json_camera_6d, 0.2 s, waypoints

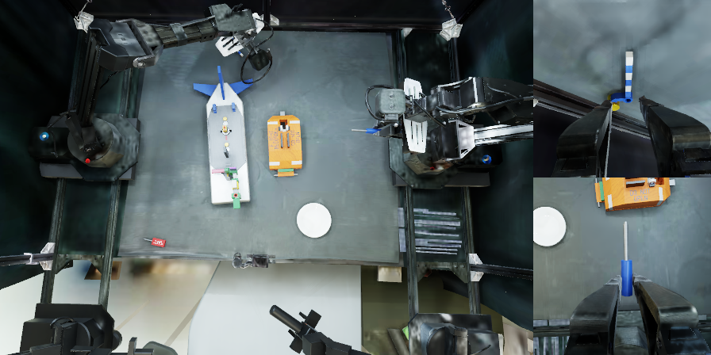R 253 -108 739, -48 15 87, 3 -98 19, 10. L -103 -429 1018, -23 -15 96, -76 64 -8, 26. Camera 963, 0 -18 -98
{"right": {"position": [0.253, -0.108, 0.739], "rotation": [-0.879, -0.111, -0.463, 0.026, -0.982, 0.187], "gripper": 0.010}, "left": {"position": [-0.103, -0.429, 1.018], "rotation": [0.606, 0.750, 0.264, -0.762, 0.643, -0.078], "gripper": 0.026}}

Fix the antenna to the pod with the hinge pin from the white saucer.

{"right": {"position": [0.252, -0.108, 0.739], "rotation": [-0.882, -0.100, -0.461, 0.015, -0.983, 0.185], "gripper": 0.000}, "left": {"position": [-0.109, -0.428, 1.038], "rotation": [0.606, 0.749, 0.267, -0.758, 0.646, -0.091], "gripper": 0.026}}
